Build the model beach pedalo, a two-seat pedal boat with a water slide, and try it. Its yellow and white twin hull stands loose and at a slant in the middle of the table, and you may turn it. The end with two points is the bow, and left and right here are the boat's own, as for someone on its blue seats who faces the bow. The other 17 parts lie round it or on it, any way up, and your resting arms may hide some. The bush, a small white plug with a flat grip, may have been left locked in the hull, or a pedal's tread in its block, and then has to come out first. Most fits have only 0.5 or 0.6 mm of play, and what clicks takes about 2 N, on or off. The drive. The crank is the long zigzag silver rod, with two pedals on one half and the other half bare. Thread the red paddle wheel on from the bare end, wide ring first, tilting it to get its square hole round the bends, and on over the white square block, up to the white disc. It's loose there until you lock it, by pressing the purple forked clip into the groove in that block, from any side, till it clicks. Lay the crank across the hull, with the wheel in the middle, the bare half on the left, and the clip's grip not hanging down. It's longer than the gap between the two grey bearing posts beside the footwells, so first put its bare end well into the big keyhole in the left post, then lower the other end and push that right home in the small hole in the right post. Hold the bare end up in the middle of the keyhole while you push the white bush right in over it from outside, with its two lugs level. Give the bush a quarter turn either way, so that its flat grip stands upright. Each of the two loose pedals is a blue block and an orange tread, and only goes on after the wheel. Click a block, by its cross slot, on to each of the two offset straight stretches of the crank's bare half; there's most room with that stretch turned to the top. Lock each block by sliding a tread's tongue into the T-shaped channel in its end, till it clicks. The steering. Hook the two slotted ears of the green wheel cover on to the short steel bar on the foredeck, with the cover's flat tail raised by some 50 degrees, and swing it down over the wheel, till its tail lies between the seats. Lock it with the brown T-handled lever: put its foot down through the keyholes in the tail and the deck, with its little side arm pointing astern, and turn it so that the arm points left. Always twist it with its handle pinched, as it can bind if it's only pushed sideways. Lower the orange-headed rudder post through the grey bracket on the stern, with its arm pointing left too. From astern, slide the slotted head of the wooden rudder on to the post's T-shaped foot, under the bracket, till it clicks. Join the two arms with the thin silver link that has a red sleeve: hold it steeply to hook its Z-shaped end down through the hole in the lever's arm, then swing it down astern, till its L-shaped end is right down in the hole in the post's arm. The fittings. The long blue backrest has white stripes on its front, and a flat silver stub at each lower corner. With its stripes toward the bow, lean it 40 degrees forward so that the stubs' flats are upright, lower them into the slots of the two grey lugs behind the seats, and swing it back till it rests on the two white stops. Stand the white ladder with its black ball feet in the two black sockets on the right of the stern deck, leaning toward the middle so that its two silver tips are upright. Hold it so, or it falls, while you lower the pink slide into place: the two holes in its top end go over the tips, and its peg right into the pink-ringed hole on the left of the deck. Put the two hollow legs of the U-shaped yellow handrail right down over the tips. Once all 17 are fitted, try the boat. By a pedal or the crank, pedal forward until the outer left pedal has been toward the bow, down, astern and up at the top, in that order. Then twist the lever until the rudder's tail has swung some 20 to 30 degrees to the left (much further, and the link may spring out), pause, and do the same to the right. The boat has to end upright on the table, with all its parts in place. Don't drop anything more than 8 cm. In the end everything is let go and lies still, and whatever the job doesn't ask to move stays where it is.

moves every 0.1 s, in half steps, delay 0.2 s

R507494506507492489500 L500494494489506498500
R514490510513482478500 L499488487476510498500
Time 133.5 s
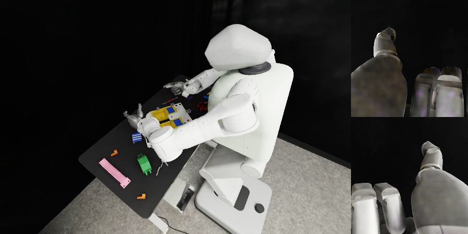C548 R485694494409509460528440425095e602635494 L434689432489513599415550484095e493633330

R517484517516480475500 L493482481474510499500
R517484517516480475500 L494484483473510497500
R515482518516480475500 L494482483473512497500
R515484516516480475500 L494480485474512499500
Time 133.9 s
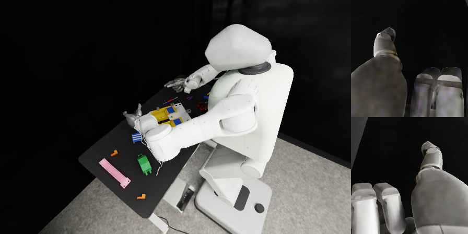C548 R488692496419529449528443423095e603627498 L434687429498532595415549482095e490625327

R516484515516480475500 L495482482474512499500
R516484513516480475500 L496484484473512497500
R514484514516480475500 L494484485473512497500
R516484513516480475500 L496482484473512497500
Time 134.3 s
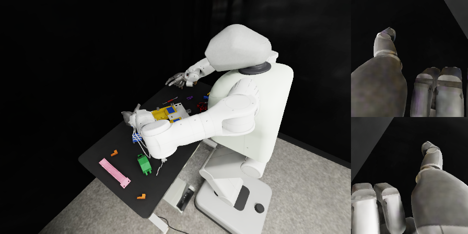C548 R492689499435550443529447420095e604618500 L433685425507550586414547480095e488616325

R516484515516480475500 L496482484474510499500
R515484516516480475500 L496482484474512499500
R514484514516480475500 L497484486473512497500
R515486511516480475500 L495484487473512497500
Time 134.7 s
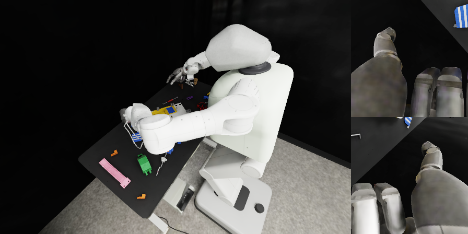C548 R495687502453566441531450419095e602611501 L433682422514564575413544479095e487609325

R515486511515480473500 L497484486473512497500
R514486514515480473500 L497482486472512500500
R514484514516478475500 L497484486472512500500e498454529
R515486511516478475500e463458488 L497484486473512497500e498450535
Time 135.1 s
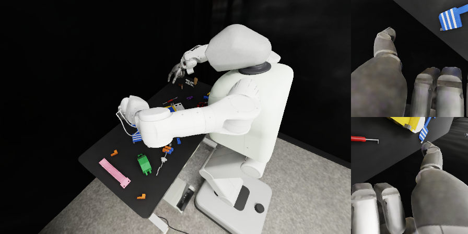C548 R499684505480581445534453419095e597604500 L432679419522579557412541478095e487602329

R515486511516480475500e460456485 L496480489473512497500
R511482511516480475500 L498482488473512497500
R513486512516480475500 L499484485473512497500
R515486511516480475500 L499486485474512499500e506458545
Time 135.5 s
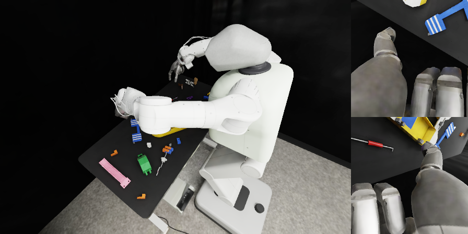C548 R503681507504588453537455419095e590597497 L432676416529588537411539477095e487594336

R516486513515480473500e458468475 L497486486474512499500e507454553
R515486511515478473500e454468470 L496480489472512500500
R512484508516478475500 L498484488471512498500
R515488511516480475500 L499484485473512497500
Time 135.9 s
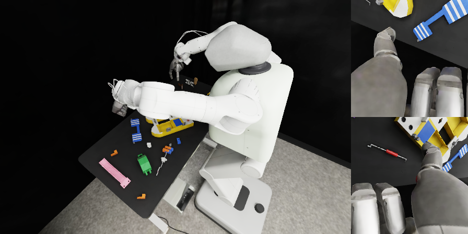C548 R506678510528590466541457420095e583593493 L432673412532593516409535478095e488587344

R515488511514480475500 L499486485473512497500e514476554
R515486511516478475500e459482466 L497486486473512497500e517476562
R515486511515478473500e456480463 L498482490474514499500
R511484511515478473500 L499484487473512497500
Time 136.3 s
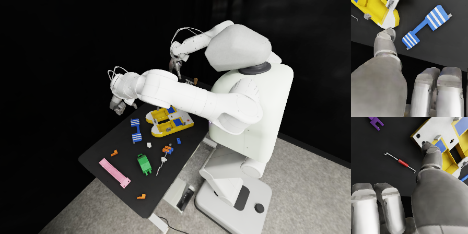C548 R510676513550585482545457422095e575590488 L431670409535593494408533479095e490585354

R514488510516480475500 L499486485471512498500
R516490509516480475500 L499488485471512498500e519500557
R508492505510488486500 L500494494485506499500e516496541
Re489494487 L500496504
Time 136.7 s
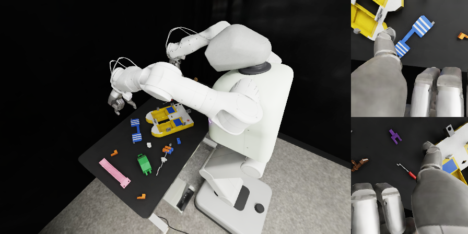C548 R513673515567575501549457424095e569588482 L431667405536589472407531480095e492584362

Re492494490
hold
hold
hold
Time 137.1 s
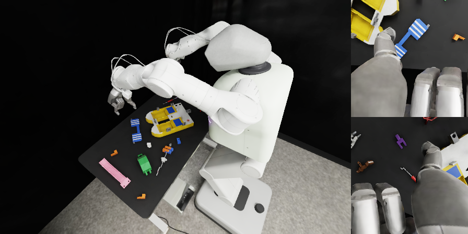C548 R513673515568573503549458424095e567587480 L431667406535589471407530481095e493584366

hold
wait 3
R508500505498504501500 L496496489497500499500
R517500511498508501500 L493492477
R520500514501510502500 L492490473497502499500
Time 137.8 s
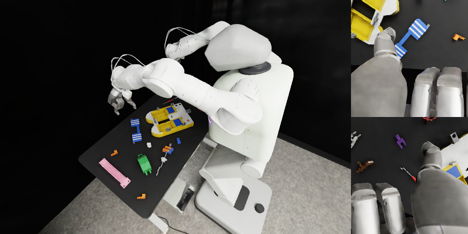C548 R514673515568574502549457424095e567587480 L431667405535589470407530481095e494583366

R519500512501512502500 L490490474e510482509
R520498514499512503500e503486497 L492492473496500501500e513480517
R520498514498510501500e502482493 L491488476
R514496510500506500500 L493492481
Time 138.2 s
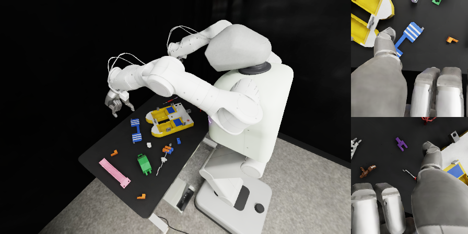C548 R519673518566575495542457420095e570585482 L429665399535588468407530480095e494581365

R516500509501508502500 L492492479497500499500
R519500512499510503500 L491492476e509492512
R520498514499510503500 L490492474496500500500e509488514
R520498514501510502500e502486495 L491490478
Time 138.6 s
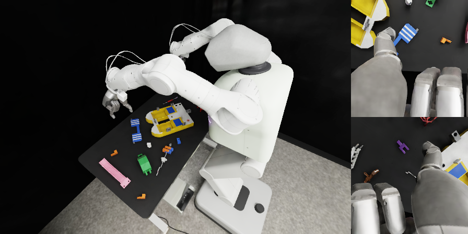C548 R522673520565575491538457418095e571583482 L427663394536587467407531480095e495579365

R520500514501510502500e499486492 L493490475
R517498511499510503500 L492490473498502501500
R516498509498508501500 L492492479
R517498511500508500500 L492492479496500500500e504496505
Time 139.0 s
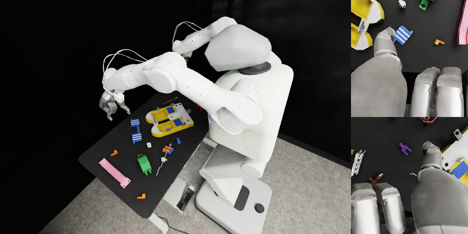C548 R526673523563576486532457416095e572581482 L425661389535587465407530480095e496577365

R519500512501510502500 L493492475e504496505
R520500514501510502500e503490497 L493492475
R522498513498510501500e500488494 L490492474498500501500
R519498510499510503500 L490490474496500501500
